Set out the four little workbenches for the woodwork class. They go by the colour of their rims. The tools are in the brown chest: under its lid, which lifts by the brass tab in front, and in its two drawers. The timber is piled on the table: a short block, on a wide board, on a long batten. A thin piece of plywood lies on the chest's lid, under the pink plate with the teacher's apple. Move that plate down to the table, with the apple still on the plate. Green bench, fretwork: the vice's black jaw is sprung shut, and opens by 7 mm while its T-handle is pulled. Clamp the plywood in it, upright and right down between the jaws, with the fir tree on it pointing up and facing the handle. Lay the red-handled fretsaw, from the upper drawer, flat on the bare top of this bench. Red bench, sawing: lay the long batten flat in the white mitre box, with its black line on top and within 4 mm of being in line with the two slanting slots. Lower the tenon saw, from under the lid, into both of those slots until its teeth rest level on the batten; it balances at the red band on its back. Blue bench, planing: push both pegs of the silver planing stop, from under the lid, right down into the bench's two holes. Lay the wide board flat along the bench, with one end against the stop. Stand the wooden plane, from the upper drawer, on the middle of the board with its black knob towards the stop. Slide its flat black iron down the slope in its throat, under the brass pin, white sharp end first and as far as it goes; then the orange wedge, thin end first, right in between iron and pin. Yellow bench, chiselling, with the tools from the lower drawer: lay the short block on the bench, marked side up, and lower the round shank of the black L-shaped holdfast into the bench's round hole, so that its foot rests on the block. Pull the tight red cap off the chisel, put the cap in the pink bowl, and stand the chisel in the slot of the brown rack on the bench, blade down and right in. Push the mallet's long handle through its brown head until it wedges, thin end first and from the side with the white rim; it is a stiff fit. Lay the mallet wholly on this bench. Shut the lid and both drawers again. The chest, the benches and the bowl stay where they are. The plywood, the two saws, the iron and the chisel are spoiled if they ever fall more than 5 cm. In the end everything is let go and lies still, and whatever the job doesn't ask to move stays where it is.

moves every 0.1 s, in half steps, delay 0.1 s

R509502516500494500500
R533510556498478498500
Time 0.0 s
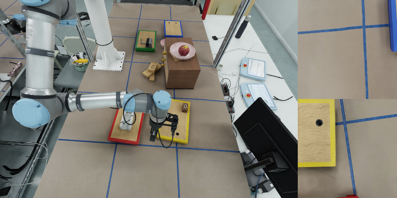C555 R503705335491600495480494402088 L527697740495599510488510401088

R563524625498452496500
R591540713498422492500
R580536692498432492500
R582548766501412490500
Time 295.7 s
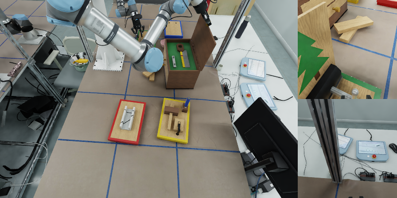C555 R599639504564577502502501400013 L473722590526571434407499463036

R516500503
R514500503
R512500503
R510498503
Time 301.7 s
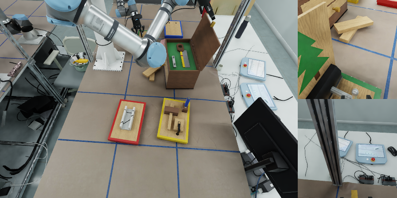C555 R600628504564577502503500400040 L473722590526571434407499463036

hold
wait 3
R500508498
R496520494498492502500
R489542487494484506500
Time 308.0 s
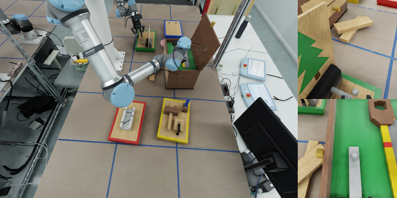C555 R546704477499590544600500502040 L473722590526571434407499463036

R500506506
R500504504
R500504504
R500502504
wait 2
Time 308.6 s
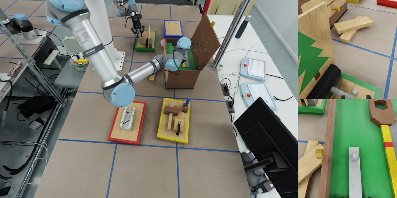C555 R546705477499590544600500502040 L473722590526571434407499463036

hold
R500500500500498500460
R500500498500498500460
R500500498500498500460
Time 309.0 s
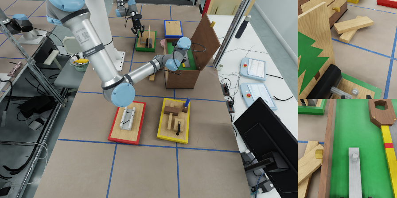C555 R546705478499590544600500502040 L473722590526571434407499463036

hold
R500500498500500500474
R500498498500500500480
R500498498500500500480
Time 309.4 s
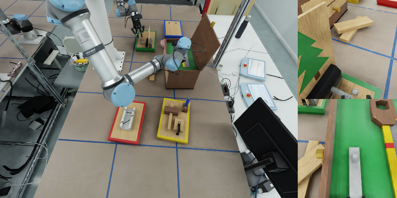C555 R546705477499590544600500503020 L473722590526571434407499463036

R500498498500500500480
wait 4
R500490500
R500482500
R500470500
R500462502
R500466502
R500462502
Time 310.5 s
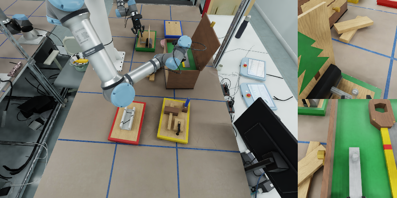C555 R545702477499590544600500503020 L473722590526571434407499463036

R502460504
R502466504
R502466504
R500464504
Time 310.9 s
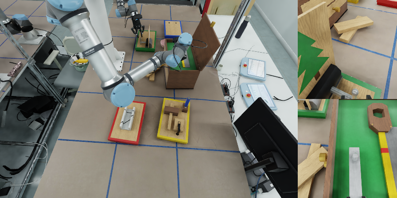C555 R546698477499590544600500503020 L473722590526571434407499463036

R500472502
R500480502
R500488502
R500494504
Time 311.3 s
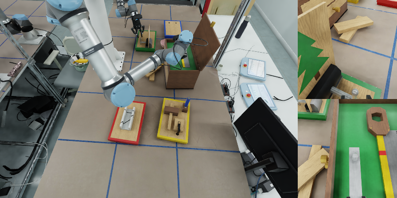C555 R546694477499590544600500503020 L473722590526571434407499463036

R500496504
hold
hold
hold
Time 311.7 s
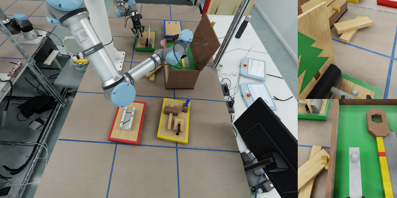C555 R546693477499590544600500503020 L473722590526571434407499463036

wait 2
R500502504
R497500516502504500490
R494494536504506500490
R489488563508510500490
R483480589512512499490
R476470617516516499490
